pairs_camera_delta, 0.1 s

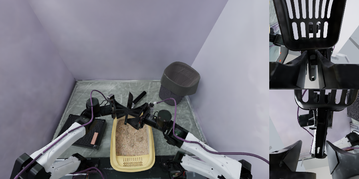R -35 135 549, -87 -32 37, -5 82 57, 61. L -42 120 602, 95 -14 26, 2 -85 -53, 22. Camera 858, 3 -63 -78

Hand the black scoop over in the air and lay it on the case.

R: position x=+4 y=+10 z=+11 rotation rx=-2.4 ry=+2.6 rz=-2.3 grip=-1 | L: position x=-6 y=+2 z=+1 rotation rx=-0.3 ry=-0.2 rz=+0.2 grip=-22
